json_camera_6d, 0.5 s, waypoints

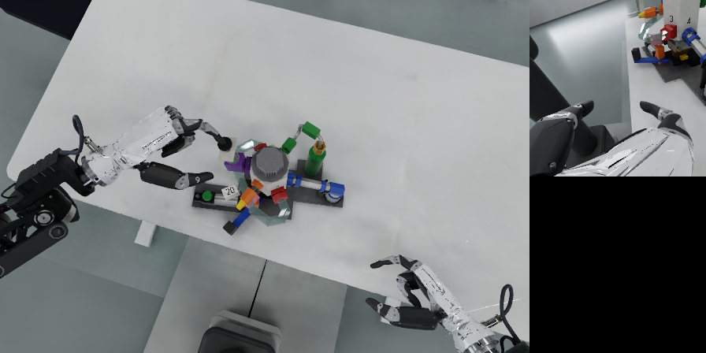R 181 176 601, -92 -6 38, 26 -81 52, 52, tips -1 93 197, -1 173 206, -11 117 143, -31 122 144, -48 129 144. L -77 -28 544, 93 29 23, 35 -89 -30, 49, tips 26 93 198, 28 170 208, 31 119 145, 50 121 142, 66 128 140. Camera 760, -2 -27 -96
{"right": {"position": [0.181, 0.176, 0.601], "rotation": [-0.282, -0.581, -0.764, 0.265, -0.812, 0.520], "gripper": 0.052, "thumb": [-0.001, 0.093, 0.197], "index": [-0.001, 0.173, 0.206], "middle": [-0.011, 0.117, 0.143], "ring": [-0.031, 0.122, 0.144], "little": [-0.048, 0.129, 0.144]}, "left": {"position": [-0.077, -0.028, 0.544], "rotation": [-0.117, -0.361, 0.925, 0.354, -0.886, -0.301], "gripper": 0.049, "thumb": [0.026, 0.093, 0.198], "index": [0.028, 0.170, 0.208], "middle": [0.031, 0.119, 0.145], "ring": [0.050, 0.121, 0.142], "little": [0.066, 0.128, 0.140]}}

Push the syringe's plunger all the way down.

{"right": {"position": [0.181, 0.176, 0.601], "rotation": [-0.283, -0.581, -0.763, 0.265, -0.812, 0.520], "gripper": 0.054, "thumb": [-0.001, 0.093, 0.197], "index": [-0.001, 0.173, 0.206], "middle": [-0.011, 0.117, 0.143], "ring": [-0.031, 0.122, 0.144], "little": [-0.048, 0.129, 0.144]}, "left": {"position": [-0.076, -0.025, 0.555], "rotation": [-0.119, -0.362, 0.925, 0.357, -0.885, -0.300], "gripper": 0.055, "thumb": [0.026, 0.094, 0.198], "index": [0.028, 0.169, 0.208], "middle": [0.031, 0.119, 0.145], "ring": [0.049, 0.121, 0.142], "little": [0.066, 0.128, 0.140]}}
